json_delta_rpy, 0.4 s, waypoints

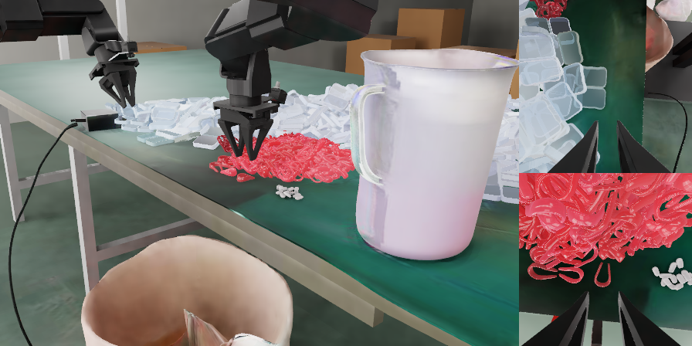R 405 -1 54, 1 0 -100, 17 -99 0, 31. L 366 390 87, 6 -55 -83, -100 -10 0, 19. Camera -161 -726 337, 60 73 -33, 77 -63 1

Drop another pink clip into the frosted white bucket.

{"right": {"position": {"x": -3.9, "y": 3.4, "z": -11.5}, "rotation": {"roll": 0.3, "pitch": 0.1, "yaw": 0.3}, "grip": 0.32}, "left": {"rotation": {"roll": 0.0, "pitch": 0.0, "yaw": -0.1}}}
